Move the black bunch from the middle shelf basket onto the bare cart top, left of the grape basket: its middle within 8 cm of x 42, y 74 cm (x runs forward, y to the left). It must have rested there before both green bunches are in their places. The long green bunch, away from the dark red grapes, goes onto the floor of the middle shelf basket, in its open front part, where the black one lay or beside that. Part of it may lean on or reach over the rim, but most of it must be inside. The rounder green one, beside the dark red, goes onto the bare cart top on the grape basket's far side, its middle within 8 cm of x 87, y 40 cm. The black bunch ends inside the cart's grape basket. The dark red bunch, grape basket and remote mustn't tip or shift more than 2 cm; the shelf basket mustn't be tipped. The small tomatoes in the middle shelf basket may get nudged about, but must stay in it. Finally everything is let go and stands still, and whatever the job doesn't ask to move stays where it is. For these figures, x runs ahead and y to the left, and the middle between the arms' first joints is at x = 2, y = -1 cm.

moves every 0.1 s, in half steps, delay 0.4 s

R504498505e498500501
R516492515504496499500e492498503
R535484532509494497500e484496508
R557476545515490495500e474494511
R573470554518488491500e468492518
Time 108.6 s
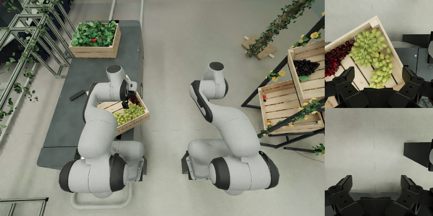C562 R562724385502600502502502400085e564640265 L438726380502600500501500400085e440640262

R590462561519486489500e465490526
R606456563520484484500e463488533
R623448562520482480500e462488537
R636442552521480475500e463490539
R647436542519480470500e466490540
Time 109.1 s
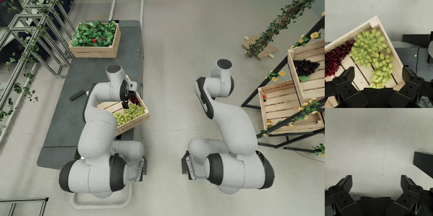C562 R575717395506599515510514402085e559640267 L438726380502600500501500400085e440640262

R654432531517482466500e472490544
R656430520512484464500e477490549
R657430504509484461500e482490549
R655428492505486460500e487492547
R644430481502488459500e492492543
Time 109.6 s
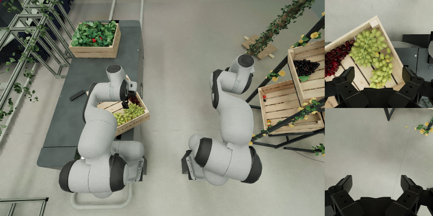C562 R610702408523591536532528409085e551637276 L438726380502600500501500400085e440640262

R631434474497490463500e498494541
R616442468496492465500e500494536
R599450468495494470500e503496531
R577458472495496474500e504496524
R554470478493498481500e504498518
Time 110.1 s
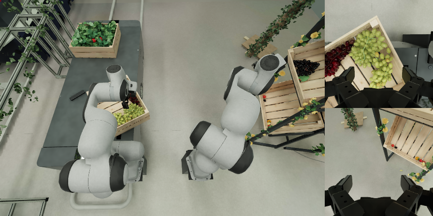C562 R649683407548575545552517417085e547635287 L438726380502600500501500400085e440640262

R532482488497498491500e502498512
R514494497e502498506
hold
hold
hold
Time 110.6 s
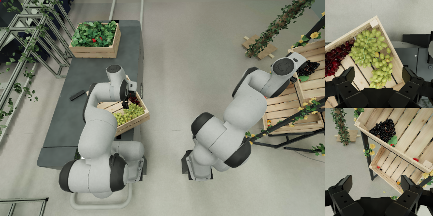C562 R670671399562565544558501418085e547634293 L438726380502600500501500400085e440640262

hold
R524506514506502500500
R549510529511502502500
R565516538515502505500
R564512536515502505500
R554506536514500503500
R555510533514500503500
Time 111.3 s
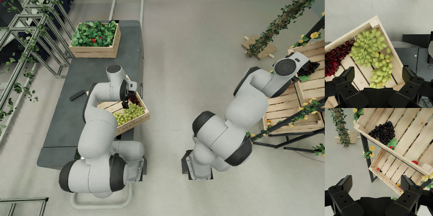C562 R673672401562563546558503418085e550634295 L438726380502600500501500400085e440640262

R559512534515502505500
R560510536514502503500
R556510537514500503500
R556510537515500505500
R559510534515502505500
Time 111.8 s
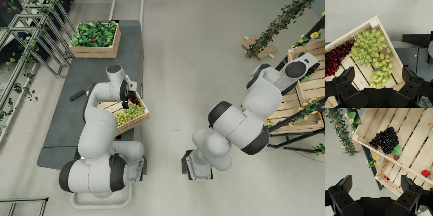C562 R689675410560560553556516418085e566632304 L438726380502600500501500400085e440640262

R560508536514502503500
R558510536514502503500
R558510536514502503500
R559508534514500503500
R560510531514500503500
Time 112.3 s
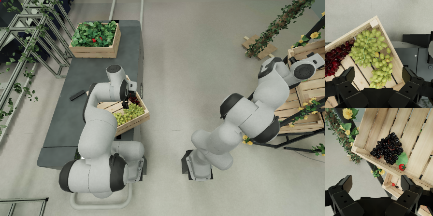C562 R704679419559555559553529420085e579635315 L438726380502600500501500400085e440640262

R562514529514500503500
R562514529513502502500
R561518522513502502500
R563520515513502500500
R556522503510500498500
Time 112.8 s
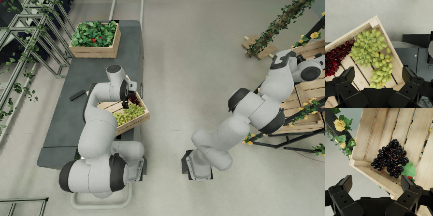C562 R719682427558550564550540424085e592641325 L438726380502600500501500400085e440640262

R547520495506500498500
R534514494504498499500
R516506498
R514506497
R513508495501500497500
